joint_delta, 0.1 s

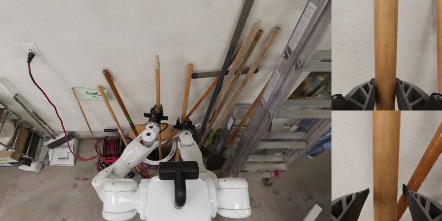R joints -75 -98 83 -48 0 -6 -11, 598 -100 671, 94 0 -33, -1 -100 -5, 50. L joints 70 -62 -43 -91 -39 0 27, 583 69 873, 97 -23 -12, -23 -97 3, 20. Camera -116 41 1937, 53 -1 -85, -2 -100 0

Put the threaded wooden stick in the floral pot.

R546498505569504476504501 L429434495610485532492480
